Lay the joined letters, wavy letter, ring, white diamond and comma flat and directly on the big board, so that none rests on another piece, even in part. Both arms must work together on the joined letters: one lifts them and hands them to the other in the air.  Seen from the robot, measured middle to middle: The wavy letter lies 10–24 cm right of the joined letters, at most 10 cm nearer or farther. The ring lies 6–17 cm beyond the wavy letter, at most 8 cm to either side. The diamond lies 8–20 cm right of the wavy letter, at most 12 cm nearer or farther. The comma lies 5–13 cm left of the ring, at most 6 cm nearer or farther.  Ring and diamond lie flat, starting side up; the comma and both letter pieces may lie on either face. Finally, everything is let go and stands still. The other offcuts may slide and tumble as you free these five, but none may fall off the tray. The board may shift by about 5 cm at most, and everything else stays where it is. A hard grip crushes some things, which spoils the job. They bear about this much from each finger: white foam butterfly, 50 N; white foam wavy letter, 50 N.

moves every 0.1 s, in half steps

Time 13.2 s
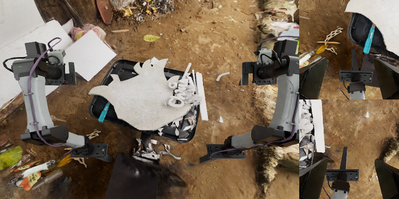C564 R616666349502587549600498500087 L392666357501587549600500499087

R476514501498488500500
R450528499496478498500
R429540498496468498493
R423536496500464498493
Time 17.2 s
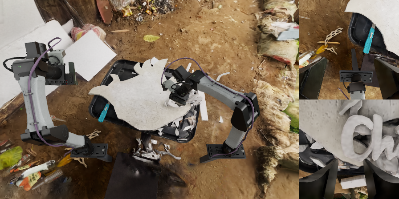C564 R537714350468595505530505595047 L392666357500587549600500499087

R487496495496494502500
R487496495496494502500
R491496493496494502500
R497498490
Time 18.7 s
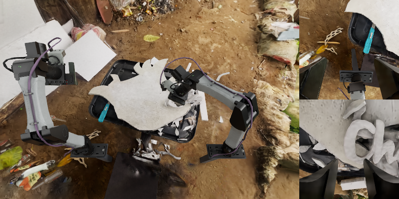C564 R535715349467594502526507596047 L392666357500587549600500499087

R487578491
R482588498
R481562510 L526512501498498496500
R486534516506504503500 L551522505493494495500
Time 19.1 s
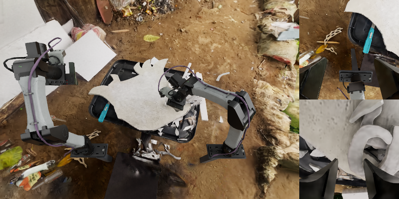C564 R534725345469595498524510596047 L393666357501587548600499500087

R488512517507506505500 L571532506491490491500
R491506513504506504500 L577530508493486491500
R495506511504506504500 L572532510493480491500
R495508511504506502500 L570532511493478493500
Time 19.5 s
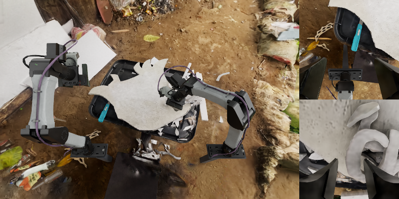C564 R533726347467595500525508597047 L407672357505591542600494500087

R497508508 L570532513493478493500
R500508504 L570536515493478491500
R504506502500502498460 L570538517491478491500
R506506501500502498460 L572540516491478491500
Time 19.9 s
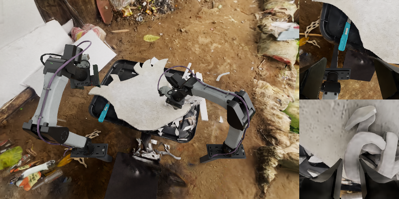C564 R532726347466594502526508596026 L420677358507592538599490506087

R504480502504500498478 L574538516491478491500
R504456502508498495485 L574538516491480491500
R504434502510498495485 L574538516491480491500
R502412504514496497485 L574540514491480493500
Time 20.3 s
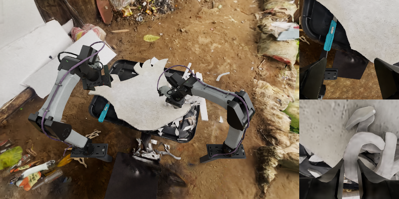C564 R532724348467594503526506596022 L432682359509594533598486512087

R496402498514494497490 L576540512489480493500
R495400489514492497490 L576542512489480493500
R477422472510480497490 L576540514489480491500
R463448458508468497490 L578536514491480491500
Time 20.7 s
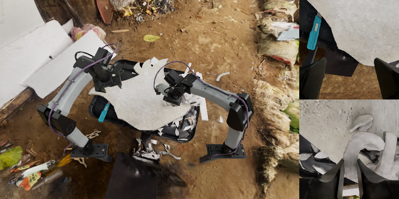C564 R527716347468594505521501598022 L444689360510596527597484518087

R454468451504460496490 L580534515493480491500
R448482451504456496490 L584530515493482489500
R445494458502454496490 L584526517495482489500
R445504458499452494490 L586524517495482487500
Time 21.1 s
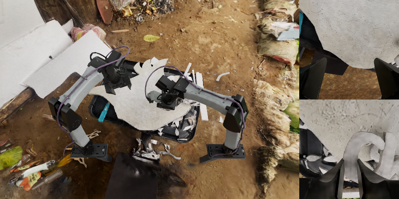C564 R517715339468595501501499600022 L456696361511597523595483525087

R445502458499452494490 L586526515493484487500
R445498458500452496490 L584526513493484487500
R453494459498456498490 L576524512493486487500
R460494462498460498490 L569520507493488487500
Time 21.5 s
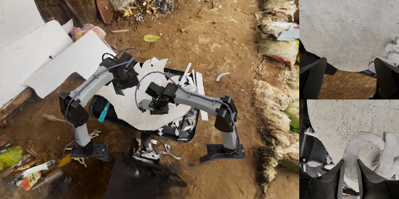C564 R507718333471596496480498598022 L467701363513597521593481531087

R468492467496466498490 L561514505493488487500
R472492469496470498490 L555512506493490489500
R479492472494474499490 L547510505493492491500
R481490474494476499490 L543510503495494490500
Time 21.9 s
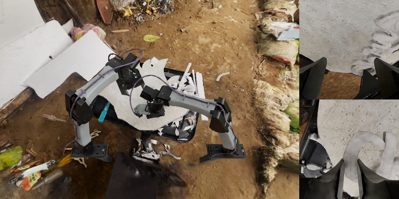C564 R502719330472596493469498595022 L473704365515597519591479535087

R485490475494478499490 L536508500495494492500
R487490477494480499490 L534506498495496492500
R491490477494482499490 L532506499495496494500
R492490479494482499490 L530508501495496494500
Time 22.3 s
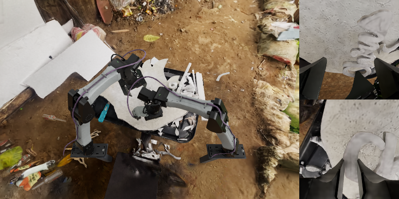C564 R499719329473596491463499593022 L476705365516597519590478537087

R491490477494484499490 L528506501495496494500
R489488477494482501490 L528506499495498494500
R492488479494484501490 L528506499495498494500
R494488481494486501490 L528506499495498494500
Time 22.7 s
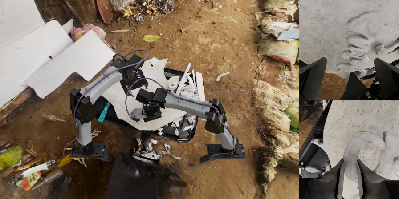C564 R498720328474596490460499591022 L478706365517597518590477538087

R496488484494488499490 L524504497495498494500
R498488486494490499490 L518502498495498494500
R500488486494490499490 L516500498495498494500
R504488485494492499490 L514500498
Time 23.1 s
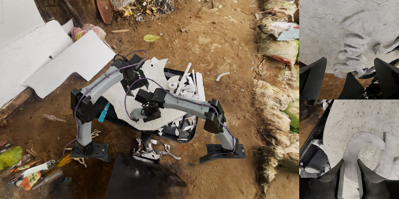C564 R497720327474596489458499591022 L479707365518597517589477539087

R502488486494492501490 L514500498
R502486486494492501490 L510502497
R503488488496492500490 L508502497
R501490492498494500490 L504500498
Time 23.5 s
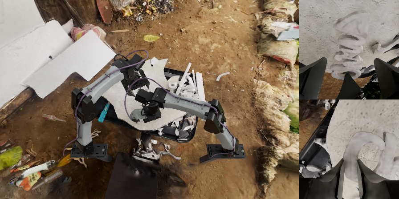C564 R497719326474596487456500590022 L481707365519597516588475540087

R502496496
hold
hold
hold
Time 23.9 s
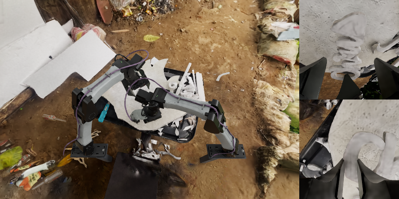C564 R497718325475596486454501589022 L481707365520597516588475540087

hold
L504520502498504502500
L508538503496506504500
L513548505496506504500
L511536505498506502500
L507530505
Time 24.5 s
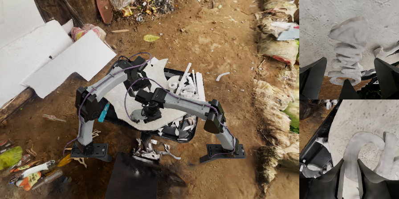C564 R497718325475596486454501589022 L483712366518597513589478540087

L502526504
L502532502
L498534498
L500534500
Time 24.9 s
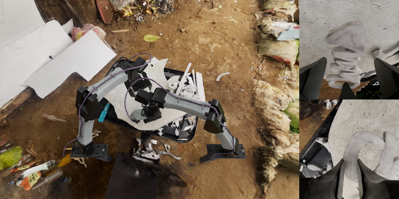C564 R497718325475596486454501589022 L484714367519597515589477540087

L500534498
L500536498
L498534496
L496528496
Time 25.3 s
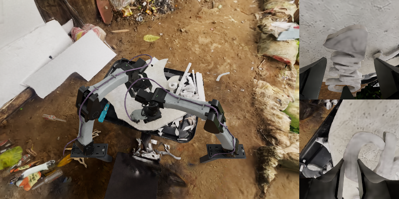C564 R497718325475596486454501589022 L484717367519597515589476539087

L496522496
L496520496
L493520495
L493516495
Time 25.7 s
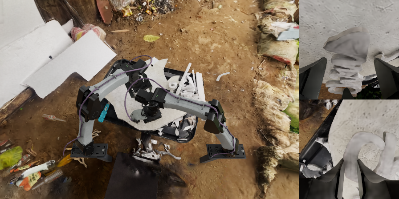C564 R497718325475596486454501589022 L484718367519597515589477539087

L496510498
hold
hold
L498500500500500500460
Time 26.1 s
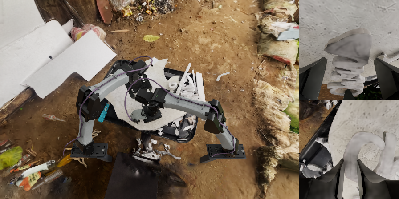C564 R497718325475596486454501589022 L484719366519597514590477538079

L498500498498500500460
L498500498498500500465
L498500498498500500480
L498500498498500500480
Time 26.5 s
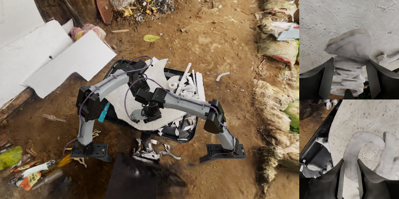C564 R497718325475596486454501589022 L484720366519597514590477538056

L498500498498500500480
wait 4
R500500500500500500521
R500498500500500500521
R506470501497500506517
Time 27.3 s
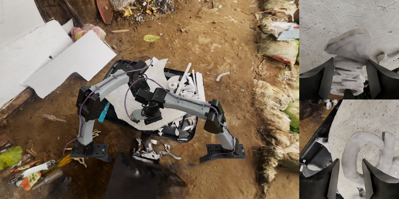C564 R497718325475596486454501589041 L484720366519597513590477537056

R510440503492500515500 L500496502
R508436501492500517500 L498496504
R534428498492500517500 L498496504
R557424492492498517500 L498496504
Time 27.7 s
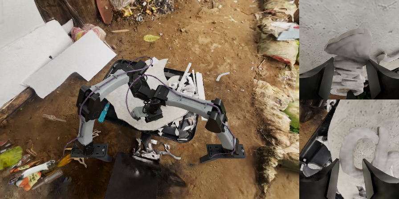C564 R499714327471594484456501590042 L484720366519597513590477537056

R580448479493496513500 L471500513501498506490
R586476477493494509500 L444502524497498510490
R582502477495494507500 L423506529494500515490
R572512482497494508500 L405508534490500517490
